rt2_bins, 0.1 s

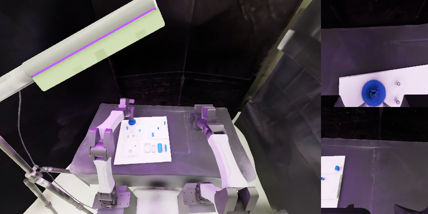R 335 -255 225, 75 -1 -66, -2 -100 -1, 74. L 509 199 81, 62 -6 -78, -10 -99 0, 29. Camera -102 -9 882, 67 -3 -74, -3 -100 1

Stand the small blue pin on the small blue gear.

0 128 128 128 128 128 128 1 119 121 127 128 129 125 157
